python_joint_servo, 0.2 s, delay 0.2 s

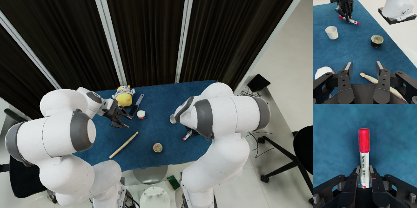R joints 14 5 -16 -165 29 160 -26, 296 -261 31, -14 15 -98, -75 -66 1, 15. L joints 21 0 -16 -149 -48 113 101, 342 127 163, -27 -71 -65, -94 33 4, 45. Camera -112 -14 1137, 50 -3 -86, -8 -100 0
right.servo_j([0.253, 0.093, -0.281, -2.884, 0.511, 2.786, -0.456])
right.gripper.move(0.015)
left.servo_j([0.363, -0.009, -0.287, -2.595, -0.836, 1.965, 1.768])
left.gripper.move(0.045)

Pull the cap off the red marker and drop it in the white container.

right.servo_j([0.267, -0.224, -0.236, -2.974, 0.101, 2.647, -0.301])
right.gripper.move(0.000)
left.servo_j([0.364, -0.041, -0.297, -2.626, -0.891, 1.953, 1.807])
